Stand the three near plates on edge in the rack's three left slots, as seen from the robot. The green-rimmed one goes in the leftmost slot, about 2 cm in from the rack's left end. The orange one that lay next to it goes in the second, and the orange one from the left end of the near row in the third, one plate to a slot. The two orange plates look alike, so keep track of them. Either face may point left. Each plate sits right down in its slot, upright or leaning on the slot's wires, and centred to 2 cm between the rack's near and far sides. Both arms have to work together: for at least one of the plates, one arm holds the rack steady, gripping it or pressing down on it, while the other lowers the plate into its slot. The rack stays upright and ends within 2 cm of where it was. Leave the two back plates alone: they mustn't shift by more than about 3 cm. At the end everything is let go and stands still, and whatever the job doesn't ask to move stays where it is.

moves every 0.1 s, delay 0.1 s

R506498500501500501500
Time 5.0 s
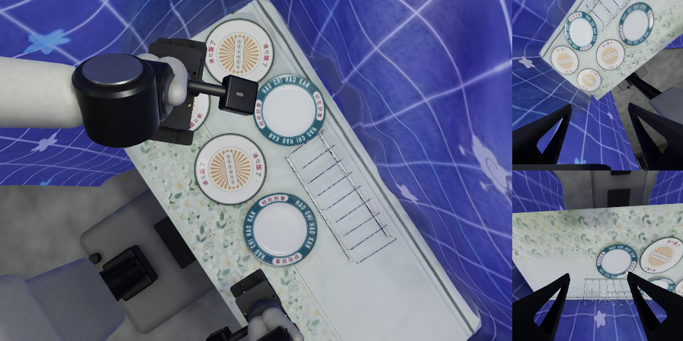C587 R505698196499600497447502585089e489633116 L475646284500600501485501401089e402580266

R512497500503501501500 L501498498
R516495500504502501500 L501498498
R515494501504501501500
R515495499503501501500e501490503
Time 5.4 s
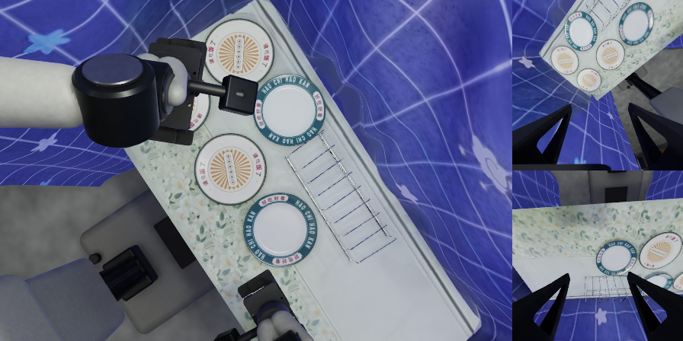C587 R509697196497600501448498586090e489633116 L475646284500600501485501401089e402580266

R515494501504502501500e502490503
R513495501503501500500
R513499498505502501500
R513503497507502503500
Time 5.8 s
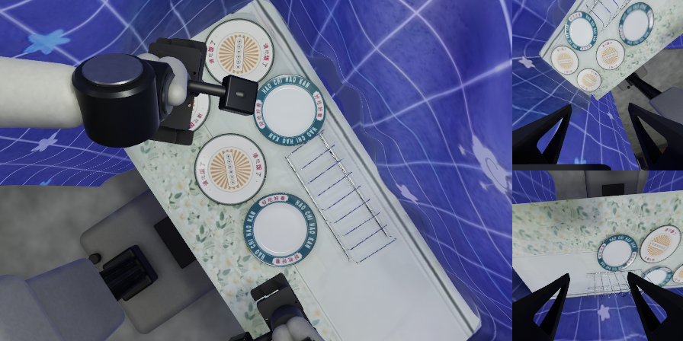C587 R514695197495600506450492586090e489631116 L475646284500600501485501401089e402580266

R516506493507503503500
R514509492507503504500
R509505494505502503500
R508508493504502502487
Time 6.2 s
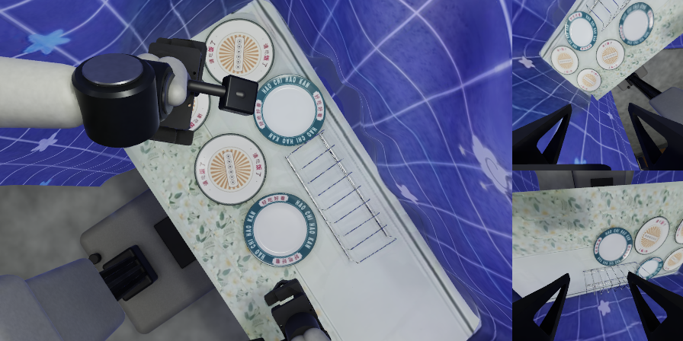C587 R519696196491598517453481586090e489631115 L475646284500600501485501401089e402580266

R507511493506502502487
R507515491506503503494
R507516490506503504500
R506514492505502503500
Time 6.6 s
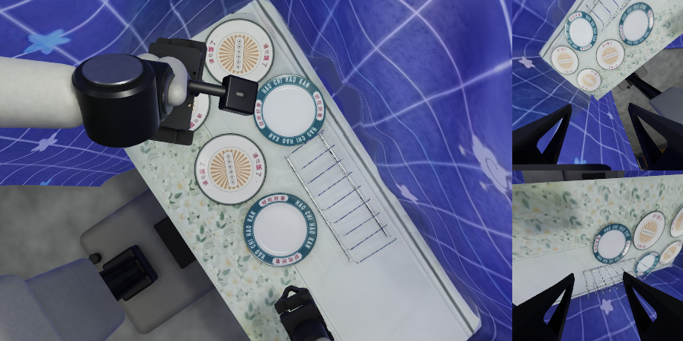C587 R522699195489596527457471585075e488633114 L475646284500600501485501401089e402580266

R504514492505502503485
R502515493505502503485
R503517492505502503493
R502517493505502503500
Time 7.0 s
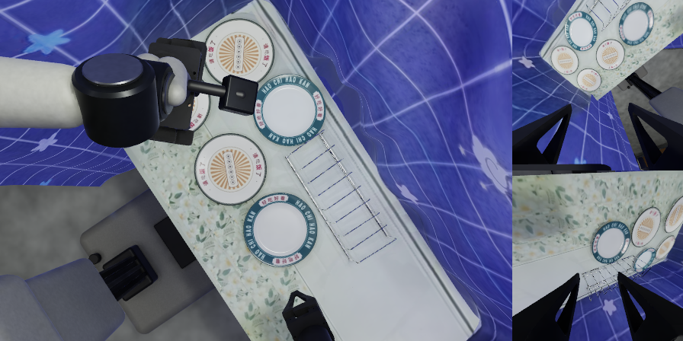C587 R524704193486592536460462583059e487636113 L475646284500600501485501401089e402580266

R502517494505502503500e497508498
R501515496505502502500
R501514497505502502486
R501515497505502502485
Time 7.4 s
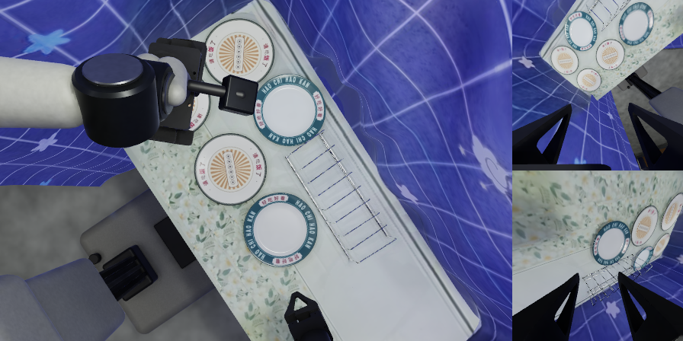C587 R524710192484589543463454581056e486639112 L475646284500600501485501401089e402580266

R501516498505502503493
R499517499505502503500
R499517499505502503500
R500516499505502503500
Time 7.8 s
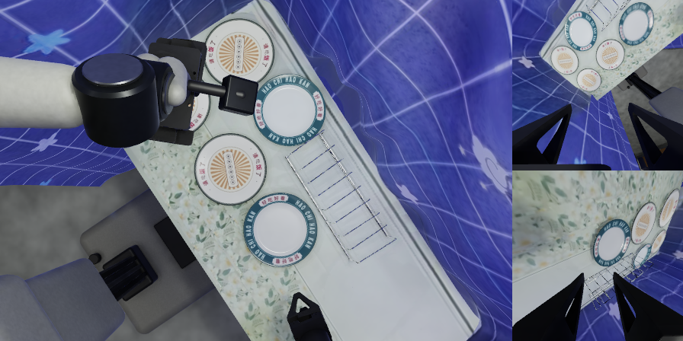C587 R525716192482585550467447578045e484646112 L475646284500600501485501401089e402580266

R500512499504502502500
R499511502505501502492
R500513503505501502492
R500515504505502502495
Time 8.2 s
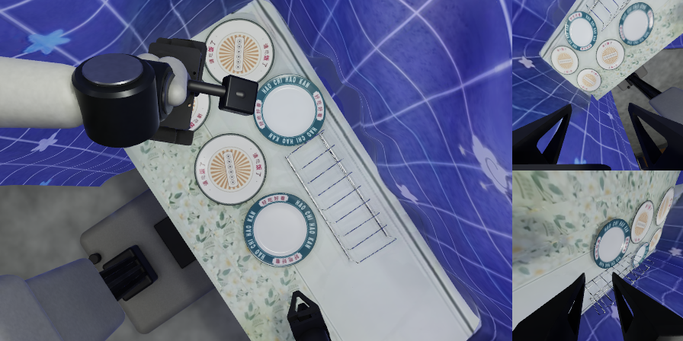C587 R525721192481581555470442575039e482653113 L475646284500600501485501401089e402580266

R499514505506502502500
R498515504505502503500
R498516503505502503500
R498513504505501503500
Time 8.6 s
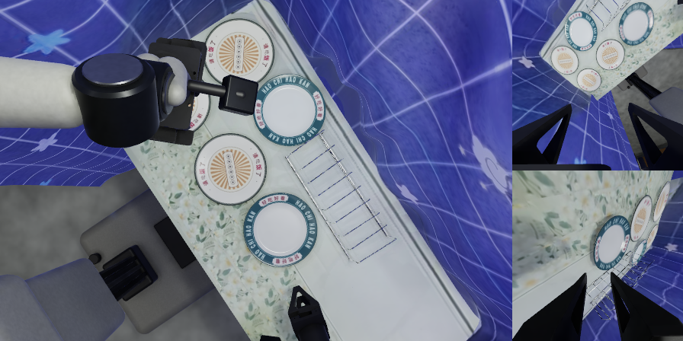C587 R525726194481576562473436572036e480661115 L475646284500600501485501401089e402580266

R498511505504501502500
R498510506503501502500
R498508506503501502500
R499508505503501502500
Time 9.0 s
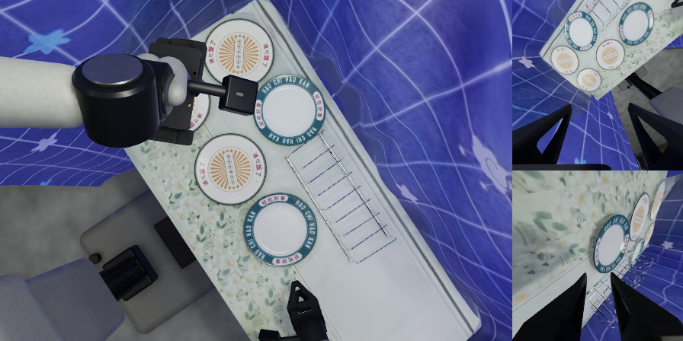C587 R524731196480572566476431569036e479667117 L475646284500600501485501401089e402580266

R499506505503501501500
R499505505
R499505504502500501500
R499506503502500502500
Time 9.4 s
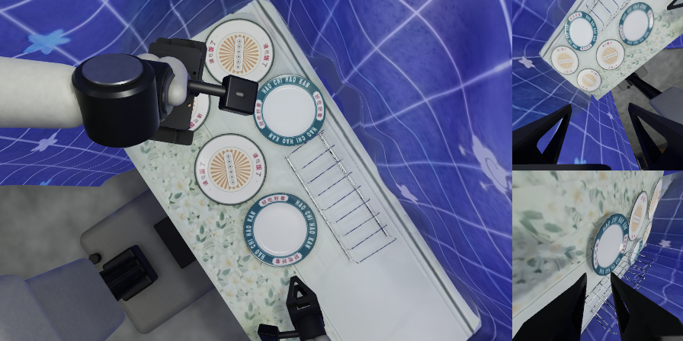C587 R524733198479570569478428566036e478670119 L475646284500600501485501401089e402580266

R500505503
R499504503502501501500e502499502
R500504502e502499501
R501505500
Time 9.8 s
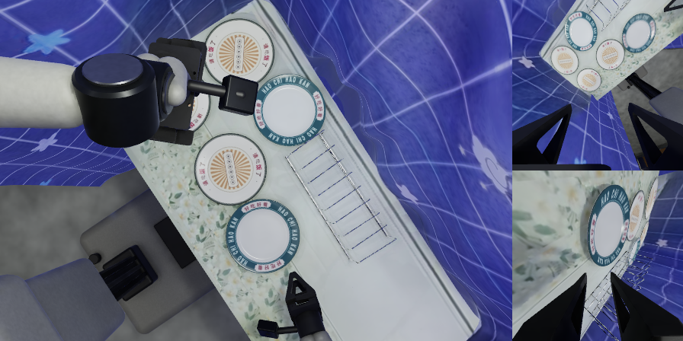C587 R523734200478567571480426564036e478672121 L475646284500600501485501401089e402580266

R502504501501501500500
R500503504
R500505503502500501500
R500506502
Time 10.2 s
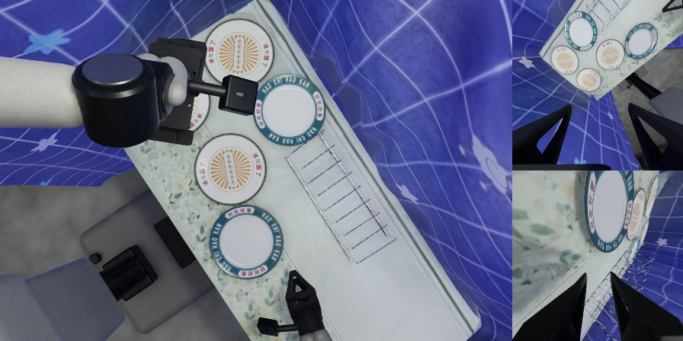C587 R524736201479566572480425563036e478672122 L475646284500600501485501401089e402580266

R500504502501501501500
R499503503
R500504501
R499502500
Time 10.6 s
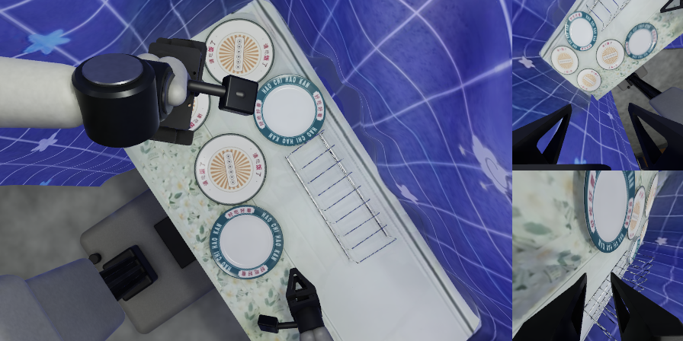C587 R524737202479565573481424562036e478674123 L475646284500600501485501401089e402580266

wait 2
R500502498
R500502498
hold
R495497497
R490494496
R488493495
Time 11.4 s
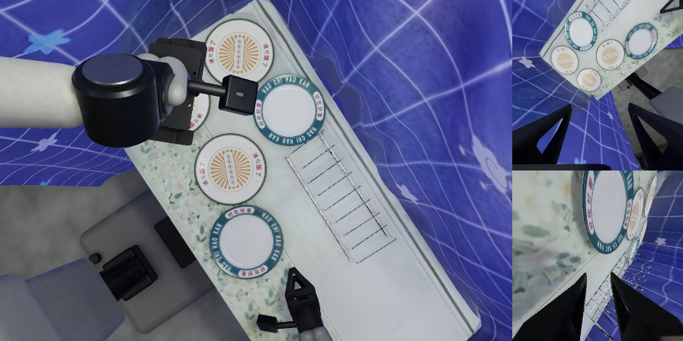C587 R522736203478564573481423562036e478673122 L475646284500600501485501401089e402580266

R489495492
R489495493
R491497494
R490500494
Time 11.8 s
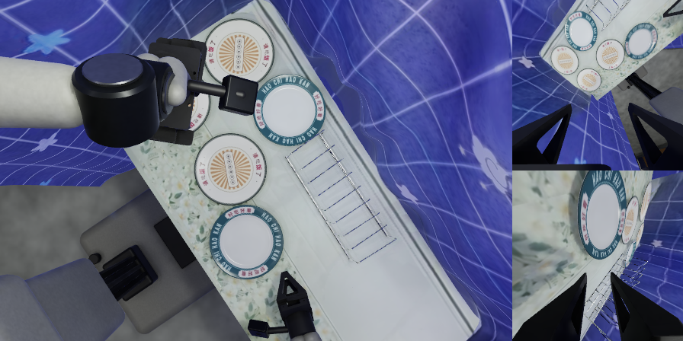C587 R518733201478564573481423562036e475671117 L475646284500600501485501401089e402580266

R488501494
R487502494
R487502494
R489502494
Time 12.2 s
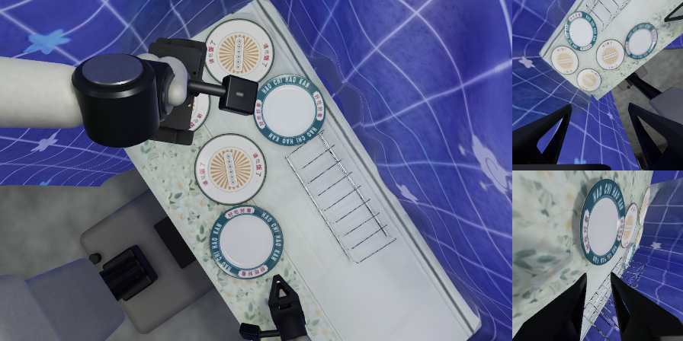C587 R513733199478564573481424562036e472669113 L475646284500600501485501401089e402580266

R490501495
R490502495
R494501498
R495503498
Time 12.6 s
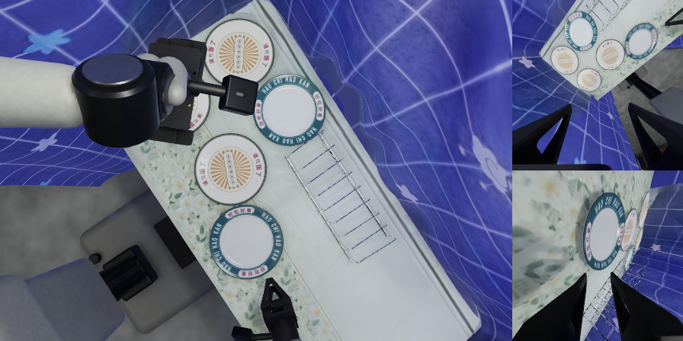C587 R510733197478565573481424562036e470668110 L475646284500600501485501401089e402580266

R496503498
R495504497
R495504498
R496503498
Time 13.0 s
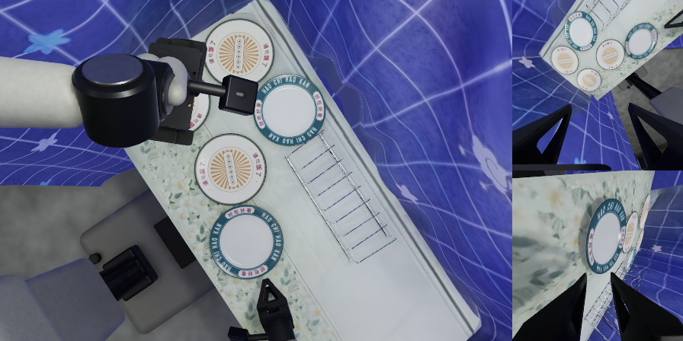C587 R507735197478565573482424562036e469669109 L475646284500600501485501401089e402580266

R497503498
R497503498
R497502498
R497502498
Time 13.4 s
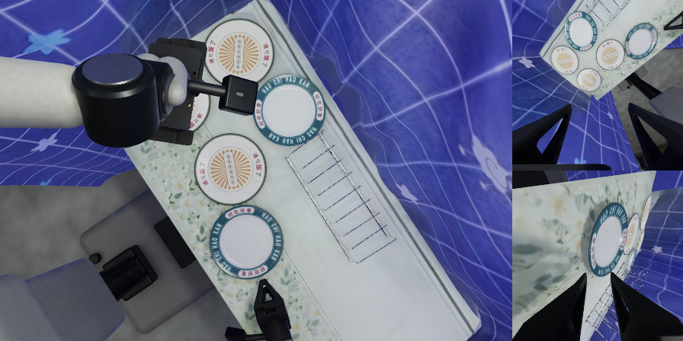C587 R506736196478565573482424562036e467669109 L475646284500600501485501401089e402580266

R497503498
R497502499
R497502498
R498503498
